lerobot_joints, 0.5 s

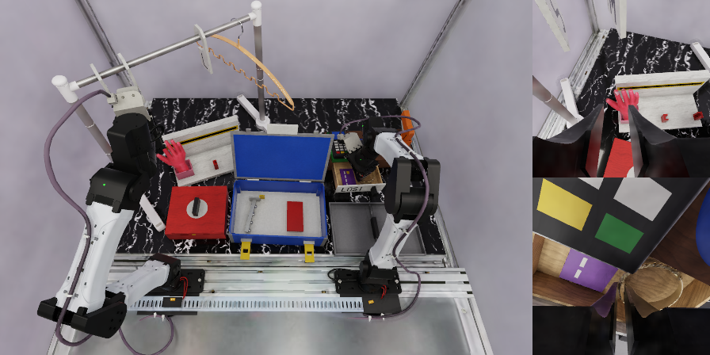R joints -3 110 78 -48 -6 -36, 363 -326 38, 17 8 -98, 55 -84 3, 5. L joints -17 57 78 -38 -33 -8, 294 315 381, 92 30 -25, 30 -95 -3, 24. Camera -171 12 947, 50 0 -86, 0 -100 0
{"right_j1.pos": -3.5, "right_j2.pos": 110.2, "right_j3.pos": 77.7, "right_j4.pos": -47.6, "right_j5.pos": -6.2, "right_j6.pos": -36.3, "right_grip.pos": 6, "left_j1.pos": -16.5, "left_j2.pos": 57.4, "left_j3.pos": 77.9, "left_j4.pos": -38.3, "left_j5.pos": -32.7, "left_j6.pos": -7.7, "left_grip.pos": 28}

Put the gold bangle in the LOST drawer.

{"right_j1.pos": -3.5, "right_j2.pos": 110.4, "right_j3.pos": 77.4, "right_j4.pos": -47.5, "right_j5.pos": -6.6, "right_j6.pos": -36.3, "right_grip.pos": 0, "left_j1.pos": -16.5, "left_j2.pos": 57.4, "left_j3.pos": 77.9, "left_j4.pos": -38.3, "left_j5.pos": -32.7, "left_j6.pos": -7.7, "left_grip.pos": 28}
